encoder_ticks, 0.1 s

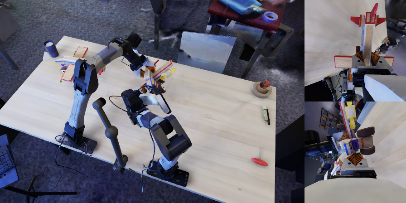R joints 53 85 42 14 41 78, 339 5 149, 92 12 -37, -24 -59 -77, 0. L joints -16 127 120 -62 32 -58, 459 5 149, 13 -60 -79, 54 -63 56, 31. Camera -246 -248 1037, 51 17 -85, 32 -95 0
2655,3018,2523,2210,2520,2932,0,1865,3493,3409,1342,2417,1387,31

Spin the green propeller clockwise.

2612,2982,2446,2267,2462,2891,0,1865,3493,3409,1342,2417,1387,0
